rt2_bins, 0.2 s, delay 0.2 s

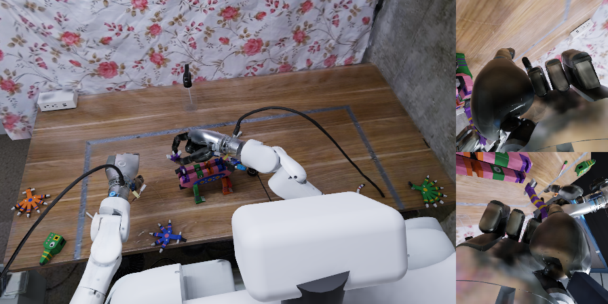R 488 173 217, -15 85 -51, -98 -19 -2, 9, tips 4 -162 234, 5 -179 236, 9 -149 145, 31 -152 139, 49 -153 126. L 523 298 124, 45 -7 -89, 88 22 43, 21, tips -31 155 224, -30 185 222, -17 158 128, 3 162 122, 21 171 111. Camera -174 120 1060, 61 -9 -78, -15 -99 0

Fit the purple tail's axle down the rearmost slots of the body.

0 128 128 126 128 128 128 255 128 128 128 128 128 128 128 128 128 128 128 128 128 128 128 128 128 128 128 128 128 190 128 128 128 128 128 128 128 128 128 128 128 128 128 128 128
